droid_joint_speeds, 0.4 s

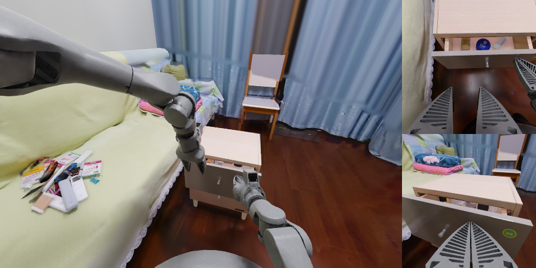R joints -67 4 -9 -124 -5 -41 -4, 592 -147 324, 91 5 -41, 5 -100 0, 0. L joints -66 26 128 -95 -156 34 40, 559 47 404, 29 -10 -95, -32 -95 0, 55. Base. Camera 33 26 887, 87 0 -50, 0 -100 0

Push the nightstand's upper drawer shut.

[0.22, -0.01, 0.08, 0.18, 0.03, -0.03, 0.04, 1.00, 0.00, 0.00, 0.00, 0.00, 0.00, 0.00, 0.00, 0.53, 0.000, 0.000, 0.000]
